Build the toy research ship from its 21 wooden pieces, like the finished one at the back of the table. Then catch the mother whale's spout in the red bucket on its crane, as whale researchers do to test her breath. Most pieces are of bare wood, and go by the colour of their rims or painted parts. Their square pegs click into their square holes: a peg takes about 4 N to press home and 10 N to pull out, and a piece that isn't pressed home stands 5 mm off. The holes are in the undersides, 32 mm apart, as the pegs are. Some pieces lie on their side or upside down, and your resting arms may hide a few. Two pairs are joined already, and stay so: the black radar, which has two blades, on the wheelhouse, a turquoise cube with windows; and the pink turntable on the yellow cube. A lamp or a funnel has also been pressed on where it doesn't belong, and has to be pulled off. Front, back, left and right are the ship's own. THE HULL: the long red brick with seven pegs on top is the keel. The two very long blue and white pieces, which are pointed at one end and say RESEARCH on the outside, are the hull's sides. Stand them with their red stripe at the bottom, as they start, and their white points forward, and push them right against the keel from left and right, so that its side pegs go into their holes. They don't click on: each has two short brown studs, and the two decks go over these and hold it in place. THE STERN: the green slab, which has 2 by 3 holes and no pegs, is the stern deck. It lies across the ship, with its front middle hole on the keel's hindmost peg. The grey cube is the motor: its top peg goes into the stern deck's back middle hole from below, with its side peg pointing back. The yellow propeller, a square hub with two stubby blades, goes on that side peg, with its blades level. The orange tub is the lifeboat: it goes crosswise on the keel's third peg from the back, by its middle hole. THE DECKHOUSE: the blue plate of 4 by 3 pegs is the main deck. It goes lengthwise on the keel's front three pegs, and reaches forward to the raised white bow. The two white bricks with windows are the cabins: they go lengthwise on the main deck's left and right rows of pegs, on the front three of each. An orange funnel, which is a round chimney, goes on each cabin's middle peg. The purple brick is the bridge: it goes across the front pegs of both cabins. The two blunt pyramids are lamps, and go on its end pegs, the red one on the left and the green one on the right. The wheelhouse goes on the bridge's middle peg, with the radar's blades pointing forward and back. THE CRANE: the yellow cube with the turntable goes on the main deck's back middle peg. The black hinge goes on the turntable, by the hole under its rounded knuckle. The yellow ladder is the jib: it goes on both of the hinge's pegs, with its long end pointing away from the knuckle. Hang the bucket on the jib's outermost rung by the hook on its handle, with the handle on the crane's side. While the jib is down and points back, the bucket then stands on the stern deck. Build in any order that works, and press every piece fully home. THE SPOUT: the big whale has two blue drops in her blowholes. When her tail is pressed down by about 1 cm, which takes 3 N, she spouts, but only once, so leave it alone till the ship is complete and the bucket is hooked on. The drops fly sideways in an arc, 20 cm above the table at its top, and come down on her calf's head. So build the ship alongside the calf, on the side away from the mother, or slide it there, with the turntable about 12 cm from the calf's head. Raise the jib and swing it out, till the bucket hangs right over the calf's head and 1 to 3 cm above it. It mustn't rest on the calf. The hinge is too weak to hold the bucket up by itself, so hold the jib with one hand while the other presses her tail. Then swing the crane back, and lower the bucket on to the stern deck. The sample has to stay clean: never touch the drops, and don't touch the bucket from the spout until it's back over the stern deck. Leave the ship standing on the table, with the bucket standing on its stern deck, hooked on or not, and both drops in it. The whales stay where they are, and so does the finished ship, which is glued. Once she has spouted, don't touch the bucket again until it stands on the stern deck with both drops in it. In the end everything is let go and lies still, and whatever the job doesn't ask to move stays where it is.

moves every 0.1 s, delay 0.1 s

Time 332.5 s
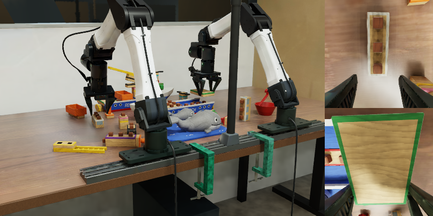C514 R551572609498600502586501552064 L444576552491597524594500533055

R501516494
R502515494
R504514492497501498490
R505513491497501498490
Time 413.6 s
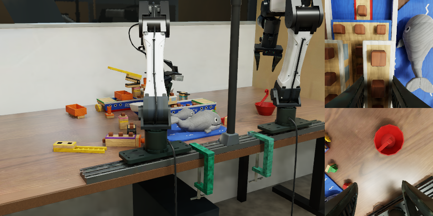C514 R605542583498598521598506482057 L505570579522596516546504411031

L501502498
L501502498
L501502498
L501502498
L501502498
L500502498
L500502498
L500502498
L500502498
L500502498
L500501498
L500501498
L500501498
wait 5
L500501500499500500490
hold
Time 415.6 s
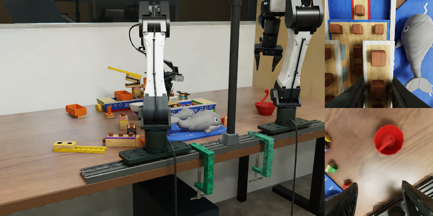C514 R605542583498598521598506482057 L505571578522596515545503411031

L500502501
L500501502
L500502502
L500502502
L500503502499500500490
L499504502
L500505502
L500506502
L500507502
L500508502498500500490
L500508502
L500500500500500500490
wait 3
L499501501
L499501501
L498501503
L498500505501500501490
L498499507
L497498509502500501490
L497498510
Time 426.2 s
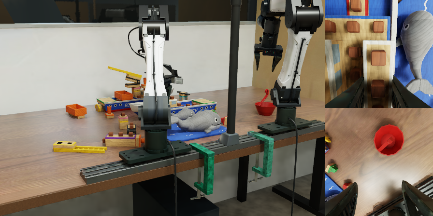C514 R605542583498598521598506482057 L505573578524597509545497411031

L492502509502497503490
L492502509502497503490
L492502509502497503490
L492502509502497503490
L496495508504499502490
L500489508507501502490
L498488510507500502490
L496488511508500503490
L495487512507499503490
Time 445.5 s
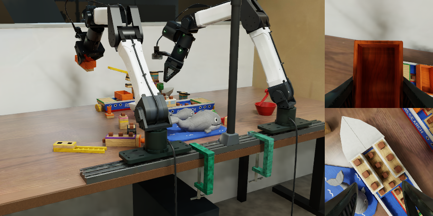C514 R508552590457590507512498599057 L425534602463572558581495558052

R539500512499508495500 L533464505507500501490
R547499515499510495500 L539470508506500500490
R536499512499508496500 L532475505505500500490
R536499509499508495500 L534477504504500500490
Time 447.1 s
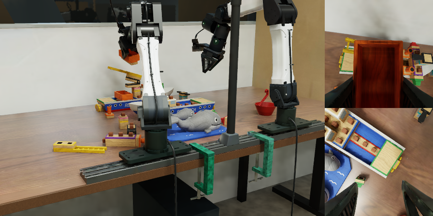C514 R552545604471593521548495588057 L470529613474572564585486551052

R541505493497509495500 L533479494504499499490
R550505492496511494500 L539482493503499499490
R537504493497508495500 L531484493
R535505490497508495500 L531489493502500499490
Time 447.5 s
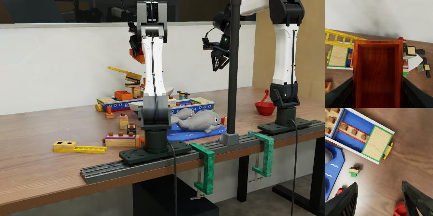C514 R565543603476594524558494581057 L483529614477572565586484548052

R539506487496509495500 L530494492500500499490
R548506485495512494500 L533500491499499499490
R535505489497509495500 L528498492
R534505486497508495500 L527506492497500500490
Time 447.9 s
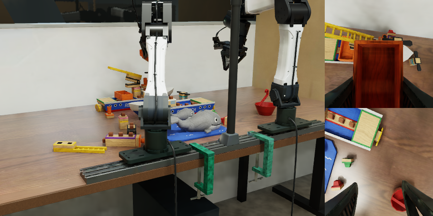C514 R575543601480595525565494576057 L492529614479573565586483547052

R538507482495510495500 L525515492495499500490
R546506478495512495500 L528523493494499500490
R533505484496509496500 L523521495495500501490
R529506482496508496500 L522532494492500501490
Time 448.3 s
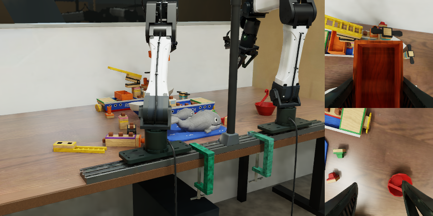C514 R587541597486596526574492567057 L503531613481574564587482546052

R530509479495508496500 L521542493489499502490
R536509475494510496500 L524550492488499502490
R526507481495507496500 L520540494490499502490
R521508483495506496500 L520537492491500503490
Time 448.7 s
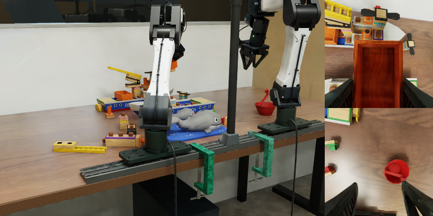C514 R595540592491596526580491560057 L510541611482580558588486546052

R520510482494506497500 L520535491492499503490
R523510479494508497500 L524538490491500504490
R517508483495505497500 L518535490492500503490
R516508483495505497500 L518539488491500504490
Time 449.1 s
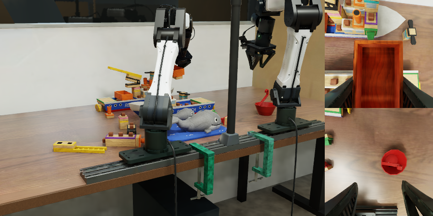C514 R600540588493596526583491555057 L518549610482583553589490545052

R517510482494506497500 L517539487491499504490
R518510480494506497500 L519539487491499505490
R513509485495504497500 L518541487491500505490
R508509489495502498500 L514537488493500504490
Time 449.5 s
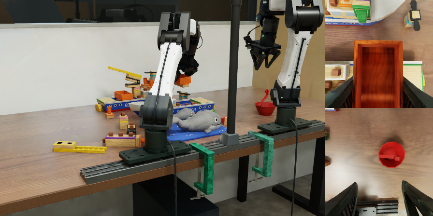C514 R604540585495597525586491551057 L523556608481586548589494545052

R506510491495501498500 L508531489494499504490
R505510491495501498500 L504525492496498504490
R505510491495501498500 L503523493497499504490
R504509491495501499500 L502523494497499503490
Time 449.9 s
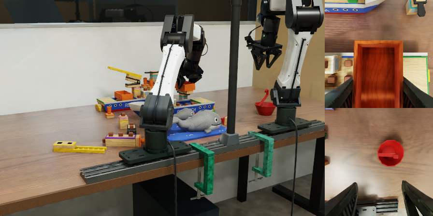C514 R605541585496597525586491550057 L527562606481587545589496545052

R504507494496501499500 L501523493497499503490
R502504497 L501521494497499503490
R501503498 L502521493497499503490
R500502499 L502521493497500503490
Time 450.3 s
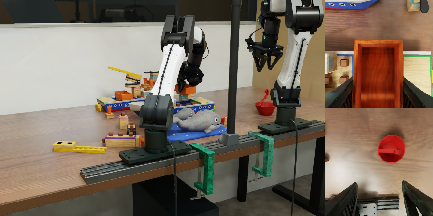C514 R605542583497598522586491550057 L528565606480587545589496546052

L502520493497500504490
L500517493497500504490
L499514494497499503490
L499513494497499503490
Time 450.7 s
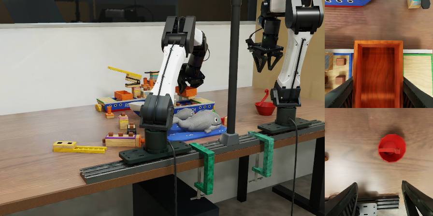C514 R606543583498598521586491550057 L529567605480587545589496545052

L499513494497499503490
L499512494497500503490
L499511494497500503490
L499508496498500502490
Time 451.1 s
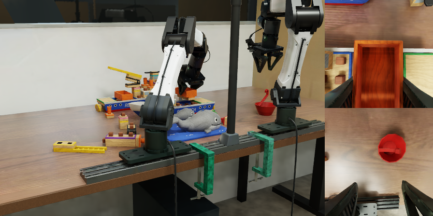C514 R606543583498598521586492550057 L529569605479587544589498546052

L499504497
hold
hold
L500498501
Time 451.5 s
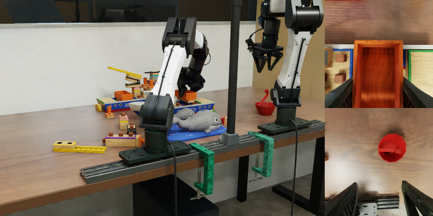C514 R606543583498598521586492550057 L528571604478588542589500546052

L500498501
L501498501
L500498501
L501498501
L500498501
L500498501
L500498501
L501498501
L501498501
L500498501
L500498501
L500498501
L500498501
L500498501
L502499500
L502500500
L503501500
L504501500
L504502500
L504503500
L503503500
L502503500
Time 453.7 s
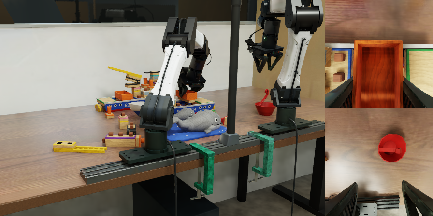C514 R606543583498598521586492550057 L529571604478588543589500546052

L501503499
L501503500
L501504499
L501504499
L500504499
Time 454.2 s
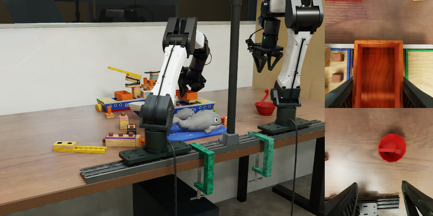C514 R606543583498598521586492550057 L529571604478587544589499546052

L499504498
L499504498
L499504498
L499502499
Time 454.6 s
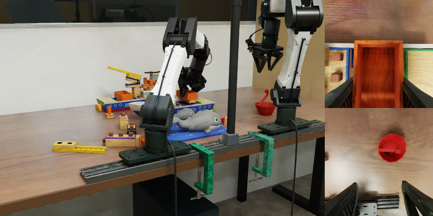C514 R606543583498598521586492550057 L530571604478588543589499546052

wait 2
L499502500
L499503500
L500504499
L500504499
L500504499
L500503500
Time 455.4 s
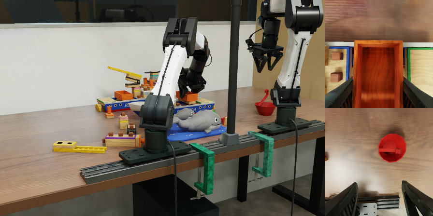C514 R606543583498598521586492550057 L529573603478588543589500546052

L500502501
L500502500
L500502500
L500503500
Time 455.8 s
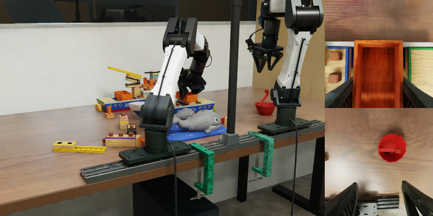C514 R606543583498598521586492550057 L529573603478588543589500546052

hold
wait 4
L500502500
L500502500
L500502500
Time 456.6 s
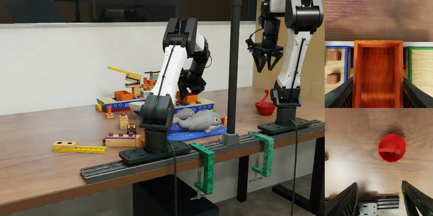C514 R606543583498598521586492550057 L529574603478588543589500546052

L500502500
L500502500
L500503500
L500504500
L500504500500500501490
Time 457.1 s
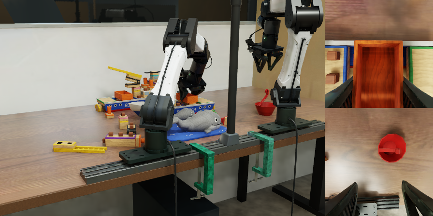C514 R606543583498598521586492550057 L529575603478588543589500546052

L500503500
L500502500
L500503500
L499505500
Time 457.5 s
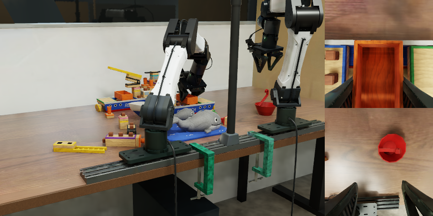C514 R606543583498598521586492550057 L530575603477587543589501546052

L500505500
L500507500
L499508500
L499510499
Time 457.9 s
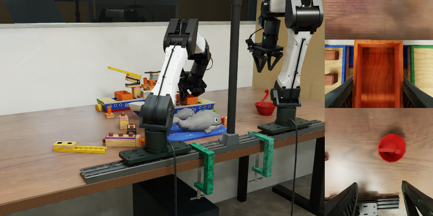C514 R606543583498598521586492550057 L530576603476587543589501546052

L499512497498500500490
L499511497
L500500500500500500490
hold
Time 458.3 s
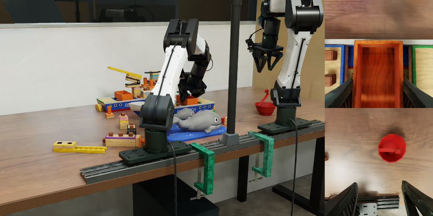C514 R606543583498598521586492550057 L530577603476587544589501546052

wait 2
L500499500500500500523
L500497500500500500523
L500497500500500500515
L500497500
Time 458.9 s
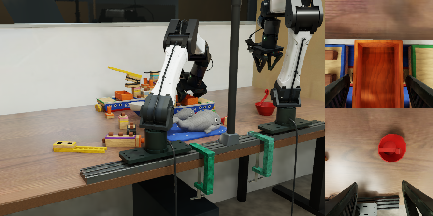C514 R606543583498598521586492550057 L530577603476587544589501546074

L501494499
L502491497
R495500504500497500500 L503487496
R490500508501495501500 L505483495
R482500514501493502500 L506477494
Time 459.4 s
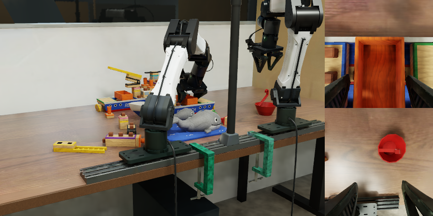C514 R605543583497598521586492550057 L530577602475587542589503546074

R475499518502490502500 L506472495
R467499522503488503500 L506464494504500498500
R462500523503487504500 L505456493505499498500
R464500520503488504500 L504452494505499498500
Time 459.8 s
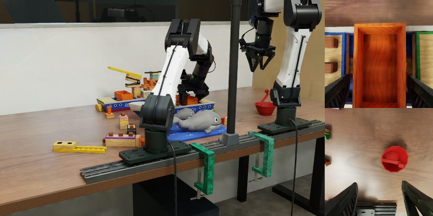C514 R597543590494597522579491560057 L531577599474588539589506546074

R462501517502488505500 L495447494506497497500
R458501516502487505500 L486446494506496496500
R454502516502486505500 L479443493506495496500
R467502511501490504500 L482452495505496496500
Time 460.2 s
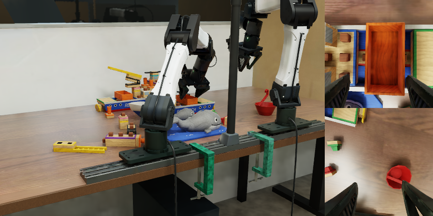C514 R587543595489597523572492569057 L531570596474589538588506547074

R467502508501491504500 L472459495504494496500
R463501508502490505500 L463465492503492496500
R454502509502487505500 L456465488502491496500
R465503506500490504500 L465465491503493495500
